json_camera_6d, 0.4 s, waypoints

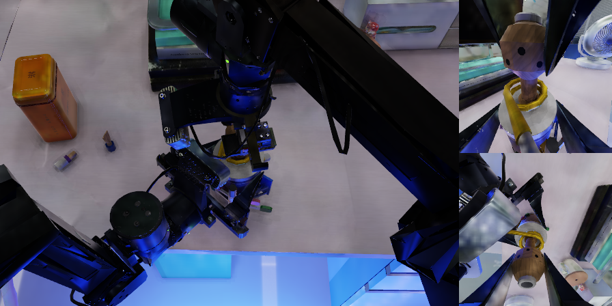R 17 -24 595, -2 44 90, -19 -88 43, 44. L 10 12 660, 68 -61 41, 73 60 -33, 73. Camera 682, -1 -48 -88
{"right": {"position": [0.017, -0.024, 0.595], "rotation": [-0.981, 0.163, -0.103, -0.192, -0.885, 0.425], "gripper": 0.044}, "left": {"position": [0.010, 0.012, 0.660], "rotation": [0.042, -0.520, -0.853, 0.732, 0.597, -0.328], "gripper": 0.073}}

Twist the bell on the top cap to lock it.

{"right": {"position": [0.012, -0.026, 0.599], "rotation": [-0.759, -0.603, 0.245, 0.649, -0.669, 0.361], "gripper": 0.033}, "left": {"position": [0.009, 0.013, 0.663], "rotation": [0.045, -0.529, -0.847, 0.739, 0.588, -0.328], "gripper": 0.032}}
